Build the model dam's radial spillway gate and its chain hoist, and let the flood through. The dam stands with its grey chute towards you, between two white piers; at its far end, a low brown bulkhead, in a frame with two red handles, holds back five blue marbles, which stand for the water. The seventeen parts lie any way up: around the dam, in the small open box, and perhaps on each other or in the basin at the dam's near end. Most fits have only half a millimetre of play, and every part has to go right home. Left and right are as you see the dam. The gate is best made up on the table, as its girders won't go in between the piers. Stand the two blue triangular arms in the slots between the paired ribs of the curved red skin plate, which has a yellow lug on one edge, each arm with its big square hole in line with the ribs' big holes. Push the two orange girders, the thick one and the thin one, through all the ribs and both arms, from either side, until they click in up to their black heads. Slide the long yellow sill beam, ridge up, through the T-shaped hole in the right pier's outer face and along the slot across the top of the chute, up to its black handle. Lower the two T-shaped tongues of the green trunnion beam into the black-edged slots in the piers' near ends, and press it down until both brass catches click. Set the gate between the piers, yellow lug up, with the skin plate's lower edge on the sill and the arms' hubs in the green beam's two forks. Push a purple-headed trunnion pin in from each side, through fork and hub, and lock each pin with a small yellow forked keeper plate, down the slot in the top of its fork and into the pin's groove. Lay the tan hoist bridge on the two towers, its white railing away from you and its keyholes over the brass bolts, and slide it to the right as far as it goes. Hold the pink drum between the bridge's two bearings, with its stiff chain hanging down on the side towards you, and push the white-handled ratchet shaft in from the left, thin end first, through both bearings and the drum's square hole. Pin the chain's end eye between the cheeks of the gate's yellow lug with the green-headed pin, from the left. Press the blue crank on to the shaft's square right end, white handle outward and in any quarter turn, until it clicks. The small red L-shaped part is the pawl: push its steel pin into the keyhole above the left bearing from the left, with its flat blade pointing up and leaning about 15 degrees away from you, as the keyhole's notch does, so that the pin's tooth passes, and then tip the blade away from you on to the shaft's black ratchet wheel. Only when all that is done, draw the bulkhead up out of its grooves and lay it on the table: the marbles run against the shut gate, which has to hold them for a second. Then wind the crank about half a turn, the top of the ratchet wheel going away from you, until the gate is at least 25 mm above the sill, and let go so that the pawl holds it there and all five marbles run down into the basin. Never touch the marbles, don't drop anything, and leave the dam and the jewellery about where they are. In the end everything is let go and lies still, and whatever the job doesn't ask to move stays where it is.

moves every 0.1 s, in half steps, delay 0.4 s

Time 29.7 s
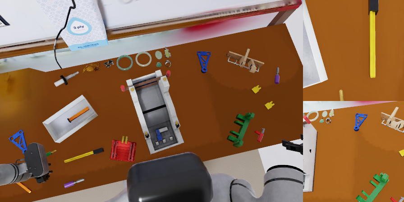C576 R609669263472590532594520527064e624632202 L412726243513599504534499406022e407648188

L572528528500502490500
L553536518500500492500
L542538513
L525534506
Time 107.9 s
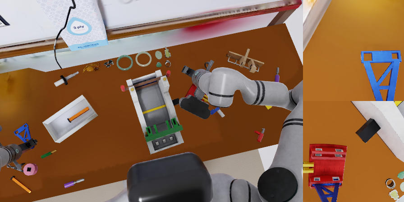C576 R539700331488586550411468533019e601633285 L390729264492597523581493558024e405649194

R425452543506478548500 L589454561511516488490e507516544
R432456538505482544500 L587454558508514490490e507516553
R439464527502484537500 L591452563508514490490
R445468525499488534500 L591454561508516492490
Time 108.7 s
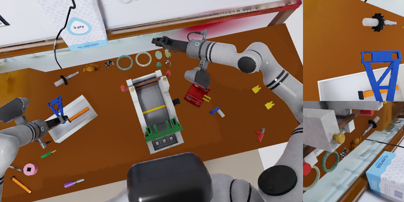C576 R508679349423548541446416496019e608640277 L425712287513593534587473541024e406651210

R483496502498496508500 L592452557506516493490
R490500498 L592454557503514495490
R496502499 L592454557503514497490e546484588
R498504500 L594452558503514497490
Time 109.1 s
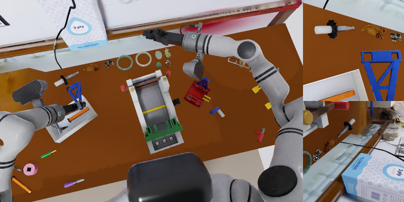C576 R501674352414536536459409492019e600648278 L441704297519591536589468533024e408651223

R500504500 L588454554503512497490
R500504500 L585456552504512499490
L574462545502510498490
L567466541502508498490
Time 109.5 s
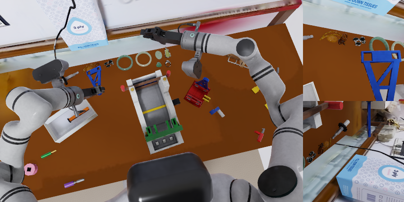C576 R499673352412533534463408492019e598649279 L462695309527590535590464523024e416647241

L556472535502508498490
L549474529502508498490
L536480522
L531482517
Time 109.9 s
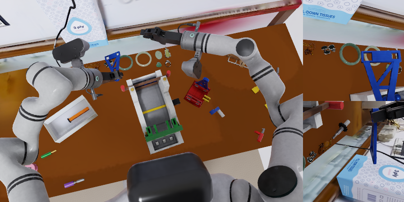C576 R499673352412533534463408492019e598649279 L477687319531589534591462517024e425641254

L518490510
L507494506
hold
hold
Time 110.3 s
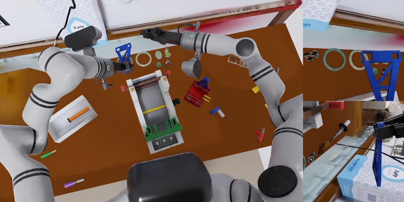C576 R499674352412533534462408492019e598649279 L485683324532589533591462513024e431636260

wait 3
R490506479498494500500
R482512461494486499500
R472518441490480498500
R466518433490476498500
R462518440490478498500
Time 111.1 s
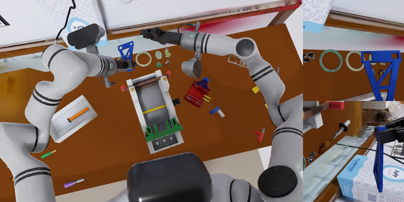C576 R498674352412533533462408492019e597650279 L487682325533588534591462513024e433636261

R460516456492484498500
R462512477496492501500
R466512495
R481508502500500500481
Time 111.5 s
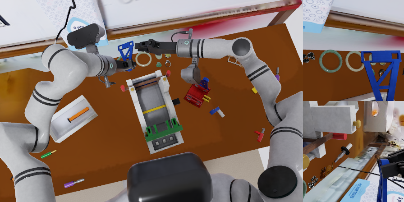C576 R493678340409536518462408491019e595650280 L487682325533588534591462513024e433635261

R494500501500500500481
R500498502500500500491
R502500502500500500495
R502500500500500500495
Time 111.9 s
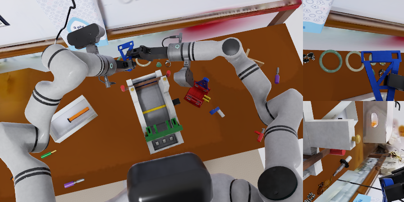C576 R486681336408537512462408492014e590651281 L487682325533588534591462513024e433635261

R502500500500500500495
hold
hold
hold
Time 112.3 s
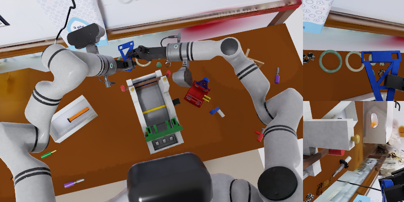C576 R486681336408537512462408492006e590651281 L487682325533588534591461513024e433635261

hold
L500500498502502500514
L500500498502502500511
L500502500500500500509
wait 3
L496482491
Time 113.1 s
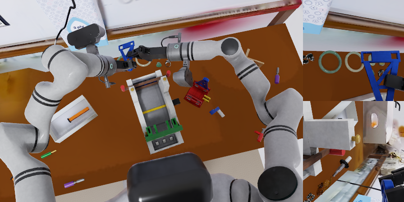C576 R486681336408537512462408492006e590651281 L487682325533588534592462512033e433636261

L489466485
L513468470498494491500
L545482455496486483500
R511488496489506502495 L534498467496494489500
R526478493481510504495 L509504488
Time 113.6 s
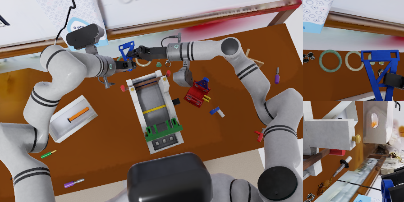C576 R486681336408537512462408492006e590651281 L486680324533588534591461512033e432635261

R552476489468518507495 L542508477493488484500
R567476482452524512495 L588514456488478469500
R587488478443530516495 L616518450482478459500
R598498473437536517495 L617518454479474456500
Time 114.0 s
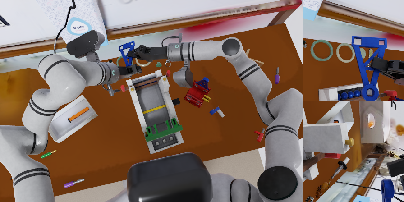C576 R487679335408537512463407498006e592651280 L492676318538586535588455517033e432638260

R603518468435538518495 L613514463473474455500
R603528468436538521495 L609510471469476454500
R600548467438538523495 L593506486469476456500
R592554465441536524495e523532395 L583502494468478460500
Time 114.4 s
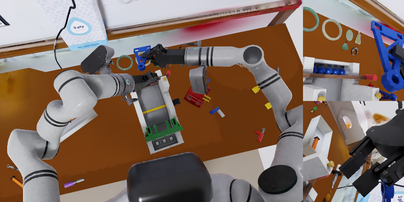C576 R499675332407533516473409532006e603651274 L506678312549580534574441533033e436645258

R580560464448532521495 L563500504470482467500e514514491
R569558468456528521495 L550496507475486472500e498502498
R566568470459528520495 L528498514482488480500
R566574470458530522495 L521498515485492484500
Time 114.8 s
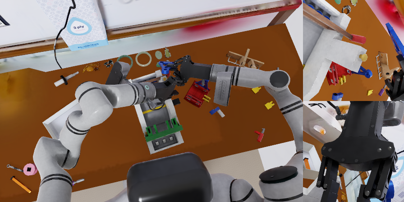C576 R521681324408529528504437578006e616655253 L530680306568567529541432561033e446658253

R560576470463528520495e471530436 L513498507492496492500e488488508
R554574471467526519495e466532449 L506498501e475482511
R540568476474520517495
R535562479479518514495
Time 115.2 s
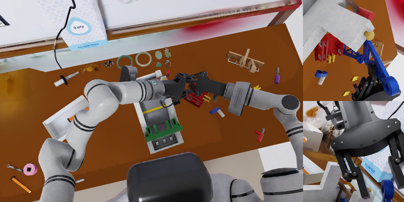C576 R536695318411526538529467590006e616660236 L539679308577558526522437574033e448659252

R526548485485514511495
R521542488488512510495 Le480484508
R510532494492506507495 Le475482509
R502524498 L497500503
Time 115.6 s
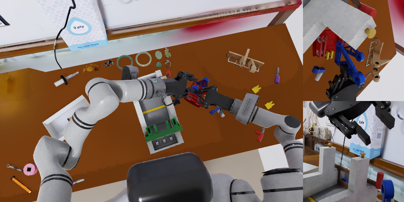C576 R546708313415526546545488589006e611664228 L540679309578556526519438576033e446658253

R498510502
Re488508499
hold
R497500497
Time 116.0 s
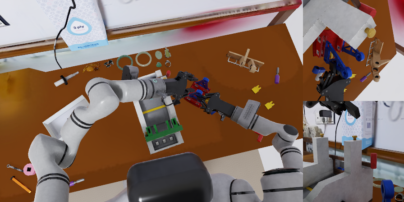C576 R551719310417526550552499586006e608667227 L540679309578557526519438576033e443656253

hold
hold
hold
hold
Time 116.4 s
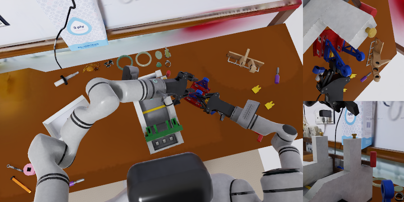C576 R551719311417525550552499586006e606668228 L540679309578557526520438576033e443656254

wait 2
R500502500500502502495
hold
R498504500
R500506502
R500508502
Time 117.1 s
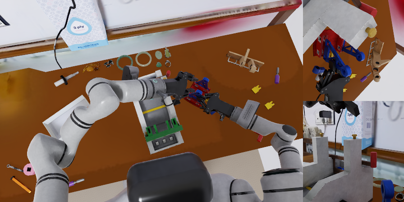C576 R551719310417525551552499585006e606668228 L540679309578557526520438576033e443655254

R498506502
R498506502
R498506502
R498506500
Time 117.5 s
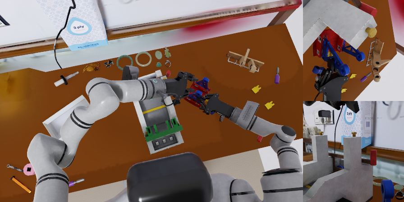C576 R551721310417525551552500585006e606669229 L540679309578557526520438576033e443655254

R498506500
R498504500
hold
hold
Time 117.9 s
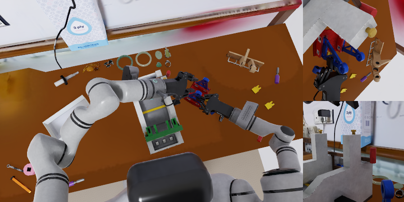C576 R551722310418524551553500585006e605669230 L540679309578557526520438576033e443655254

hold
R498506502
R498510500
R500510500
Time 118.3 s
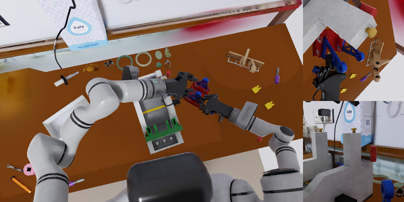C576 R551723310418524551553500585006e605669230 L540679309578557526520438576033e443655254

R500508500
R500506502
R500504502
R500504502
R500506500
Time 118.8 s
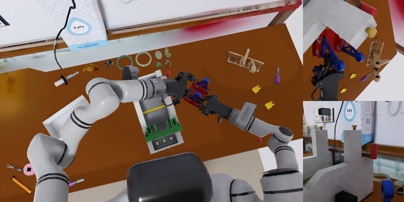C576 R551725310417524551553500585006e604670231 L540679309578557526520438576033e443655254

R500506500
hold
hold
hold
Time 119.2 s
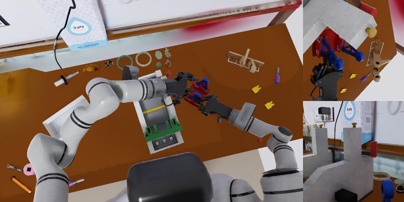C576 R551726310417524551552500585006e604670233 L540679309578557526520438576033e443655254

hold
R500502500498500498514
R500502500498500498509
R500502498500500498507
